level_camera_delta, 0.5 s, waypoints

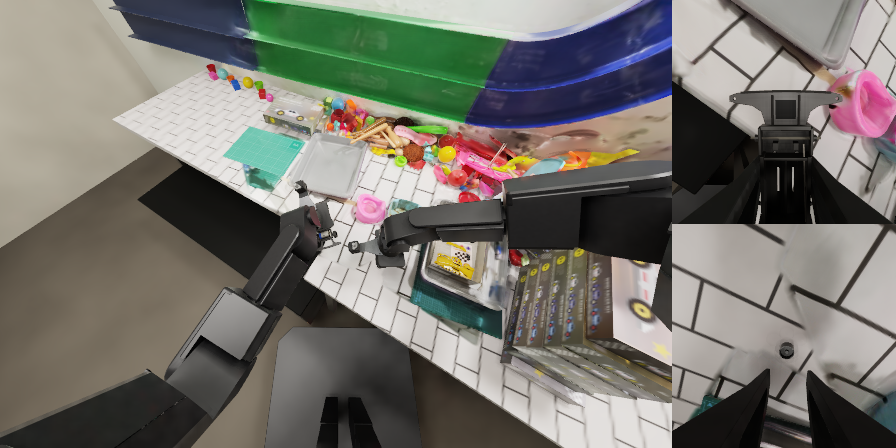R 134 588 221, -1 100 0, -1 0 100, 29. L -45 542 331, 23 82 53, 92 -36 15, 35. Base. Camera 645, 0 87 50, 100 0 0

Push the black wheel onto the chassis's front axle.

R495513498500501501501 L501500500499500500465 B500500499
